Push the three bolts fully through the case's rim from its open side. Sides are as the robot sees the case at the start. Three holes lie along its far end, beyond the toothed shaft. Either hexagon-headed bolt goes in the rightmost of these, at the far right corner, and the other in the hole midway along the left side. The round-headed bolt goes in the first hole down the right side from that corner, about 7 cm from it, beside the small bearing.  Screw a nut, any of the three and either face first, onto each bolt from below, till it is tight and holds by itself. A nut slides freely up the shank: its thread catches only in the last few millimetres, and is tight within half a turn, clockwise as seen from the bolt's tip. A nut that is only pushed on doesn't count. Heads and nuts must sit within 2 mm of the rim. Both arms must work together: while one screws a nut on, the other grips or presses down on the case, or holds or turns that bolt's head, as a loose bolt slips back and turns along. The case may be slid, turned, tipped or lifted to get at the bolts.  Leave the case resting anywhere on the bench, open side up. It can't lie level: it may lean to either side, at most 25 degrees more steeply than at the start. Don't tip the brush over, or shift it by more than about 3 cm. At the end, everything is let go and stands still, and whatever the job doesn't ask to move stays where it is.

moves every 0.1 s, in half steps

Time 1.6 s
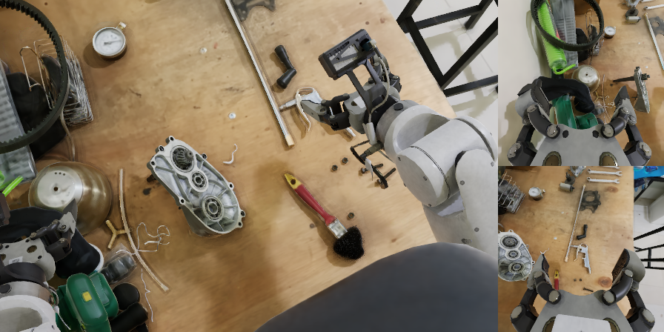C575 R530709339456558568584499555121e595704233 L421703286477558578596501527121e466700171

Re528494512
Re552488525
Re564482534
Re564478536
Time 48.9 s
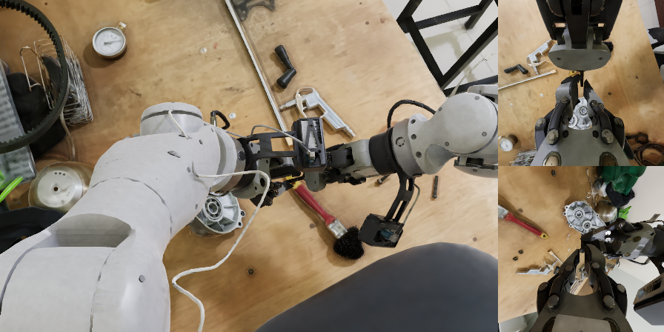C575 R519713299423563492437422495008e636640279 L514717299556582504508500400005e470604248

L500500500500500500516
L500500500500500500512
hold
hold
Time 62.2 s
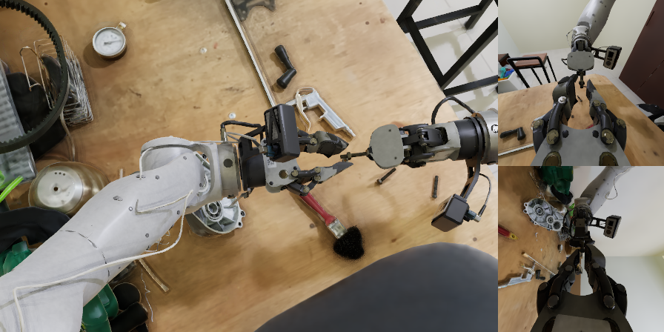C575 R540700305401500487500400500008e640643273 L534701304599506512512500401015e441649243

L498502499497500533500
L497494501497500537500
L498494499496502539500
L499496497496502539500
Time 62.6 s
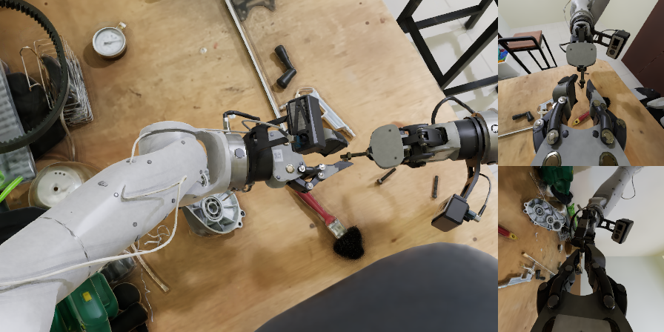C575 R540700305401500487500400500008e640643273 L534701304594533512512500401015e438635244

L499494497496502539500
L499496496495502538500
L501496498496502539500
L501498498496502539500
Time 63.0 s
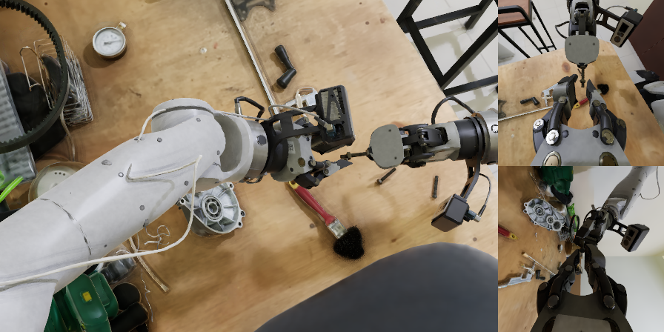C575 R540700305401500487500400500008e640643273 L533701304581558510512500401015e442621246

L503498497496502539500
L501498498496502539500
L501498498496502539500
L500498500496502539500
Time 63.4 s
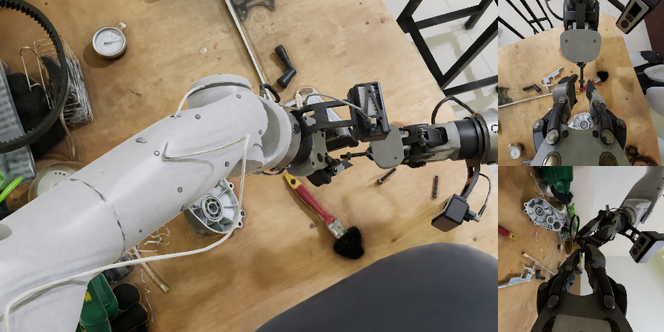C575 R540700305401500487500400500008e640643273 L533701304564577507512499401015e450611247

L502498501496502539500
L502498501496502539500
L501498503496502539500
L501498503498500523500
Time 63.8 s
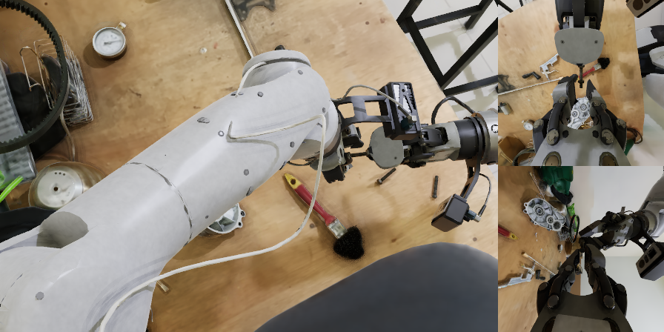C575 R540700305401500487500400500008e640643273 L533701304538592503512499401015e464605248

L503498503500500506500
hold
hold
hold
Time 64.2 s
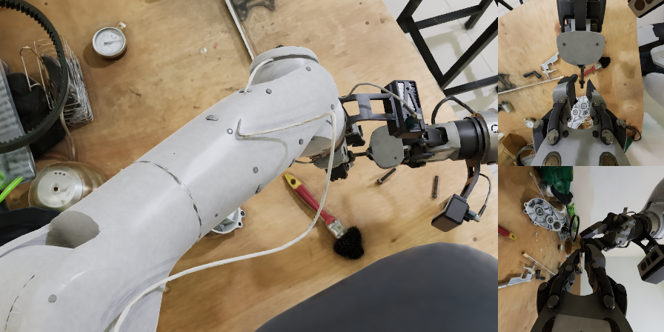C575 R540700305401500487500400500008e640643273 L533701304536593504512499401015e465604248

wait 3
L498502499
hold
L498500499500500500486
L498500499500500500486e489506502
L498500499500500500491e489506502
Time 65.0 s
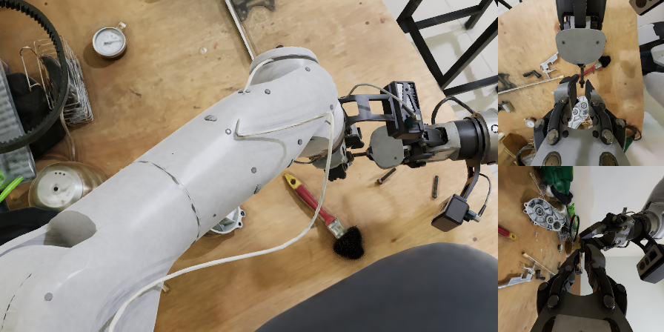C575 R540700305401500487500400500008e640643273 L533701304536593503512499401010e465605248

L500500500501500498491
L500500500502500501491
hold
hold
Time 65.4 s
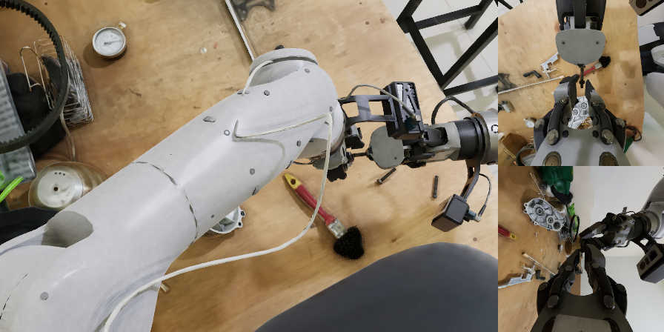C575 R540700305401500487500400500008e640643273 L533701304536593504512499401010e464605248

hold
hold
hold
hold
L490500498
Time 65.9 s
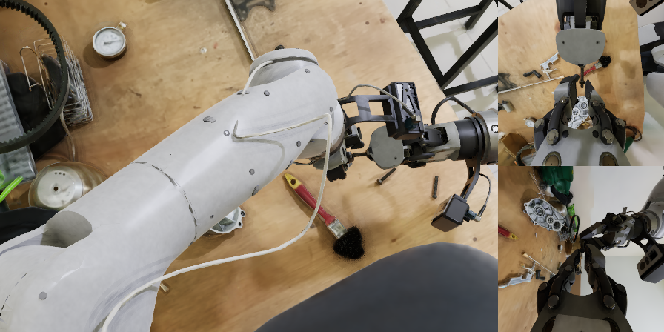C575 R540700305401500487500400500008e640643273 L533701304536593504512500401010e464605248

L480500497
L460500498
L447500500500498500491e454502492
R485504499489504494493 L436506513499490497491e450508492
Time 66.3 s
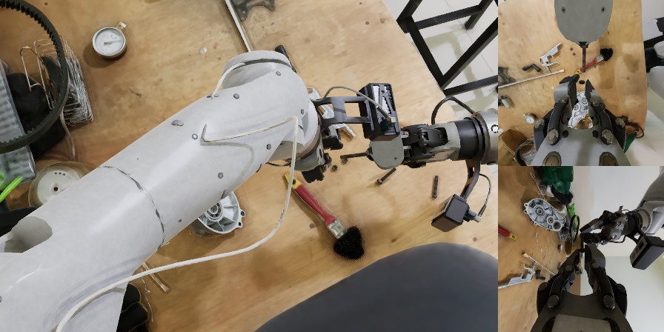C575 R539700305401501487499400502008e640643273 L524701304536593505513500401010e458604247

R469508497479508488493 L438510524499484496491
R466504494481506489493 L442512526501484498491
R469504493481506489493 L441510528501482498491
R466506494479506486493 L436510530499480497491
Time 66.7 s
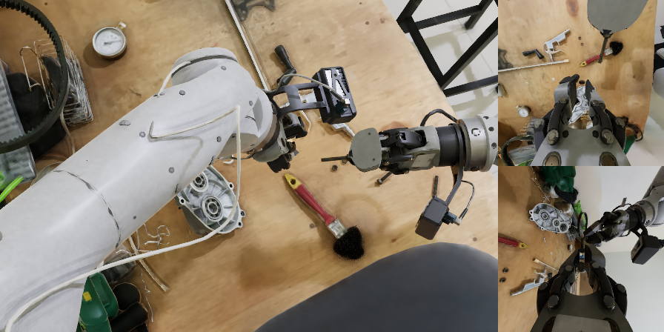C575 R532703304401509492490402518008e640642273 L512703309537592509525499403010e450606246

R468504495481506489493 L438510531499482497491
R465502496481506489493 L438510529501482496491
R463506495477506487493 L436512530501482496491
R463502495480506491493 L437512528501482498491
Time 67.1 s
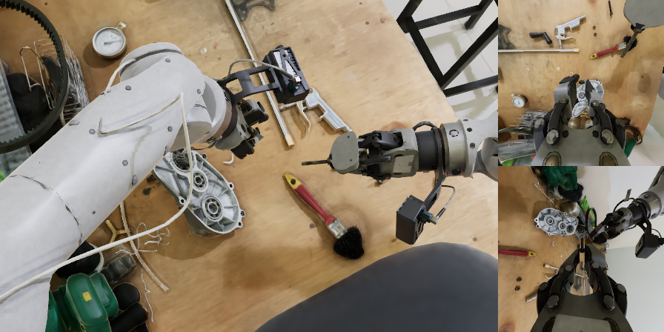C575 R526704303402517495482407534008e639642274 L500705315538591514537499407010e445608245

R464502493481506489493 L438510529501482498491
R462504493477506487493 L438510531501482496491
R463502495481506489493 L438510529501482496491
R464504493481506489493 L438512529499482497491
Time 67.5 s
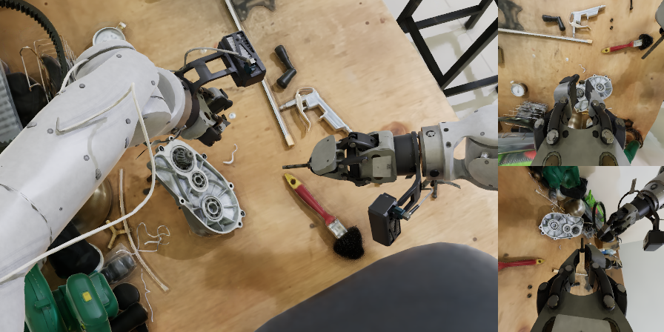C575 R519706302403526497476416549008e638643276 L488707321538591519548499412010e440611244

R462504493479506488493 L436512530499482497491
R464502493481504489493 L438510529501482498491
R462502493481506489493 L438510529501482498491
R462504495479506488493 L435512532501482496491
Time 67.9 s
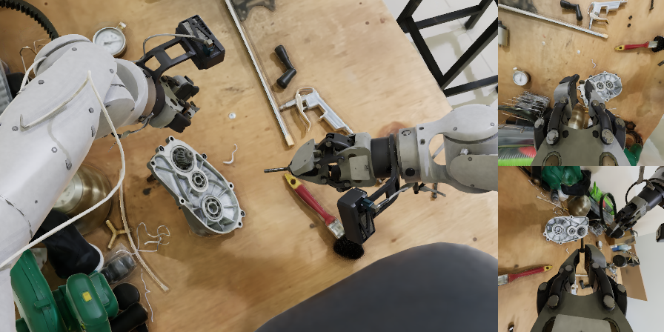C575 R512708301406534498472428563008e635644279 L476709327537590524559498419010e438615243

R463504491478504490493 L437512528501482498491
R458504493475506487493 L465508515501490498491
R450508490472508483493 L492502505
R442506490472508483493
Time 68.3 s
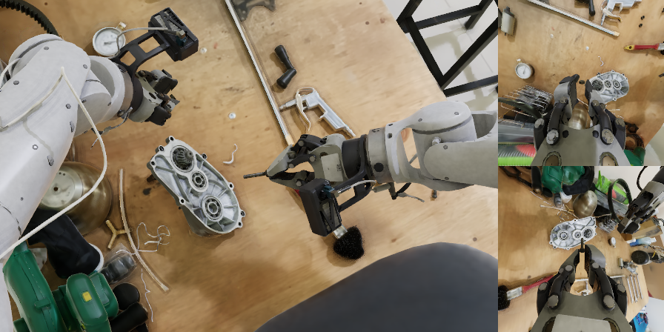C575 R503711300410544496470445578008e629646285 L470710330536589527563497423010e436618243

R443506488470508483493
R444506490468508482493e452522532
R445508493470508483493e449524530
R444510490469508485493
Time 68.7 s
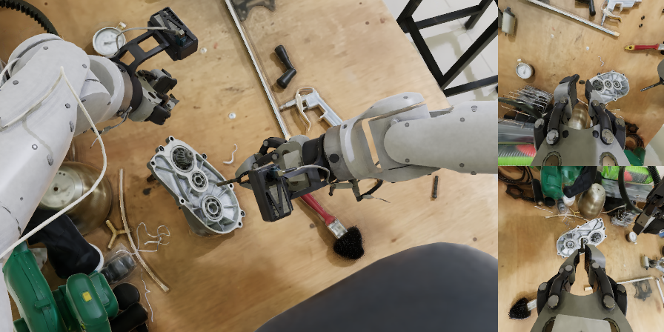C575 R493713298417555491470470591008e619649292 L469710330536589527563497423010e436618243

R445510488468508482493
R446510491470508483493
R449508494474508484493
R469504497484504490493
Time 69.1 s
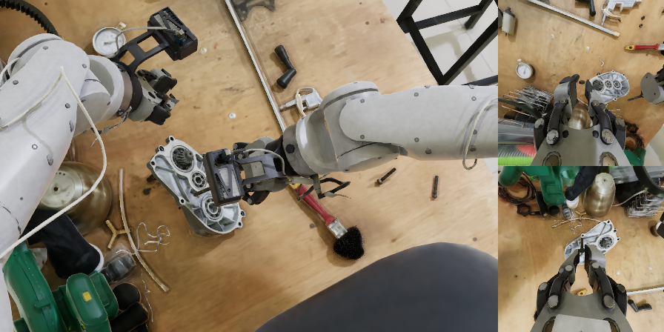C575 R483716296423562483474493596008e607652297 L469710330536589527563497423010e436618243

R478508501491502495493
R484518503489504494493
R487518500491502495493
R496516501
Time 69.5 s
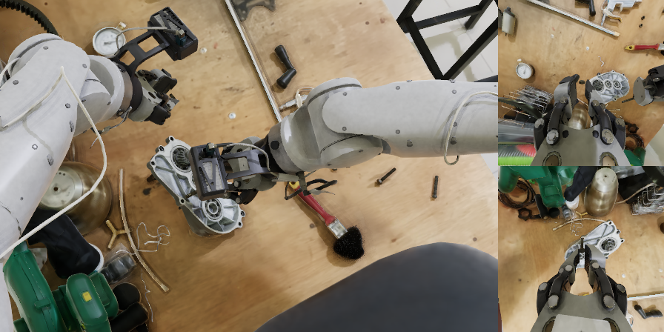C575 R480718297425564481476500597008e603653298 L469710330536589527563497423010e436618243

R499516502
R504518501
R504518499
R504516501498500499493
